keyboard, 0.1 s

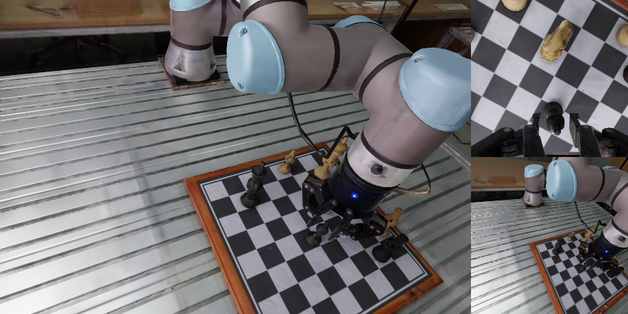R 226 432 238, 0 100 0, 82 0 -57, 37. Camera 500, 12 74 66, 99 -16 0

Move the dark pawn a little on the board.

> x37
